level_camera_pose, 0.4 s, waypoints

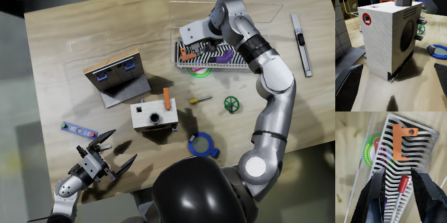R 95 841 322, -25 97 -9, -31 1 95, 26. L -114 841 56, 74 15 66, 66 -1 -75, 80. Camera 931, 0 99 17, 100 0 0
R524710331475597491469501595026 L472710264574515566566499425080

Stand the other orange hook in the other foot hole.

R520724329475597491469501595026 L472710264574514566567499425080
